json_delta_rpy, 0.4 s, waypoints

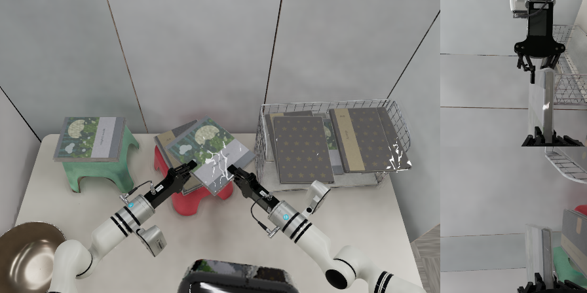R 417 -34 290, 72 70 0, 0 0 -100, 12. L 430 66 291, 70 -71 0, 0 0 -100, 12. Camera -2 3 1048, 54 -1 -84, -1 -100 0

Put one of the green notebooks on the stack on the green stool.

{"right": {"position": {"x": 0.0, "y": 0.1, "z": 0.6}, "rotation": {"roll": 0.1, "pitch": 0.0, "yaw": 0.5}, "grip": 0.74}, "left": {"position": {"x": -0.8, "y": -0.5, "z": -0.1}, "rotation": {"roll": 0.0, "pitch": 0.0, "yaw": 0.1}, "grip": 0.00}}
